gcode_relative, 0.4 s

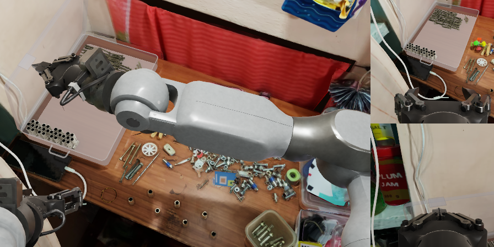R 669 236 267, 62 69 -36, 74 -67 -1, 0. L 420 225 194, 57 -6 -82, -14 -99 -3, 89. Camera 125 22 914, 48 -9 -87, -19 -98 0

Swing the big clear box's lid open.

T1 G91 G1 X-6.4 Y-11.5 Z-6.7 A0.4 B-0.6 C-0.1 S20.0
